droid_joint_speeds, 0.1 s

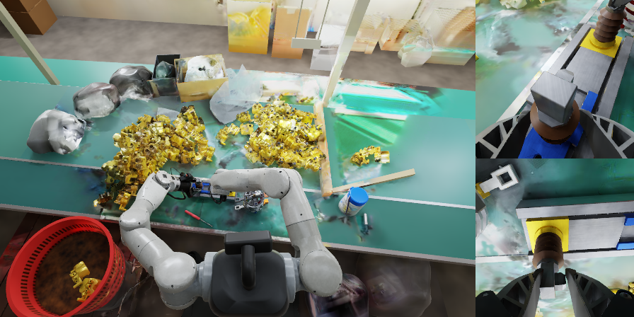R joints 12 -101 -49 -71 7 6 46, 500 55 115, 40 -8 -91, 22 98 1, 25. L joints 23 -46 10 -50 -54 -6 -49, 529 217 57, 25 -66 -71, -94 -35 0, 49. Camera -119 31 1310, 54 -2 -84, -5 -100 -1

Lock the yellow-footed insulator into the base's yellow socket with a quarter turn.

[0.01, -0.01, -0.01, -0.01, -0.02, 0.04, -0.01, 0.54, 0.00, 0.00, 0.00, 0.00, 0.00, 0.00, 0.00, 0.40]
